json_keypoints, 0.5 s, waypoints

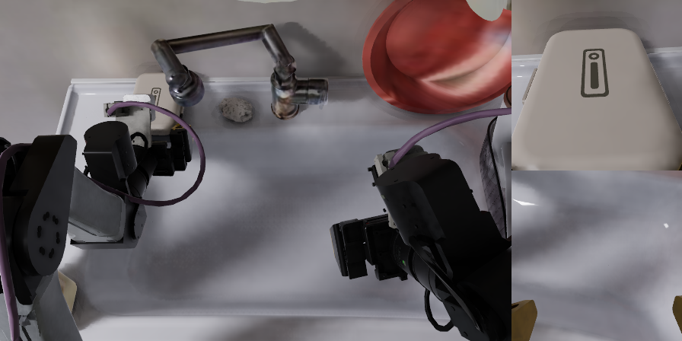R 231 -113 150, 57 15 -81, 25 -97 -1, 94. L 452 237 24, 91 -3 -42, -2 -100 2, 87. Camera 5 2 705, 48 8 -88, 4 -100 -6
{"right": {"points": [162.9, -130.9, 247.0, 217.0, -57.6, 150.3, 245.1, -168.1, 149.5]}, "left": {"points": [343.6, 240.6, 74.7, 451.3, 184.0, 25.3, 453.5, 290.6, 23.2]}}

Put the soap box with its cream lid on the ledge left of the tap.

{"right": {"points": [159.0, -129.4, 258.3, 232.5, -66.8, 166.8, 241.8, -180.8, 167.9]}, "left": {"points": [348.5, 240.7, 59.7, 458.6, 207.8, 12.1, 458.3, 273.5, 11.3]}}
